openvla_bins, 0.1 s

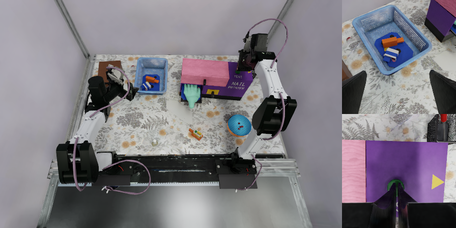R 357 -239 952, 2 -25 97, 100 5 0, 0. L -204 -146 899, 53 -62 58, 84 49 -24, 92. Camera 940, 2 -47 -88

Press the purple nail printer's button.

128 132 131 124 127 128 0 128 128 128 128 128 128 255
